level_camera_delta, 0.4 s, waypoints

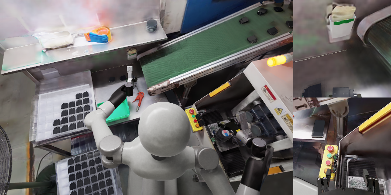R 493 981 344, -25 58 77, 95 -2 32, 69. L -138 1160 810, 0 56 83, 100 1 0, 55. Camera 1224, -1 88 47, 100 1 0

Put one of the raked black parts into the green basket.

L476456432497536502459
